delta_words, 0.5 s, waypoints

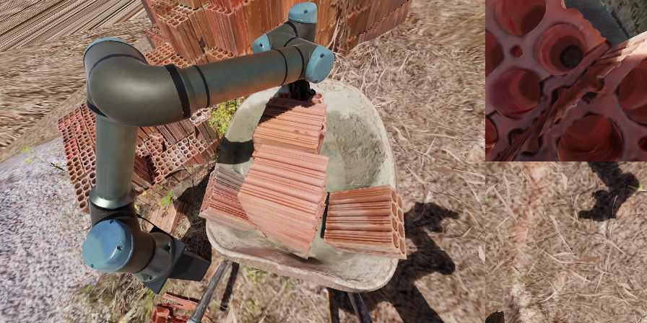R 657 235 -42, 20 87 44, -90 -1 45, 88. L 107 548 622, -1 100 0, -51 -1 86, 32. Camera 1041, -18 81 56, 97 22 0

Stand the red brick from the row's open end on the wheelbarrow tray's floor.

L right 1 up 1 ccw 1 open 10
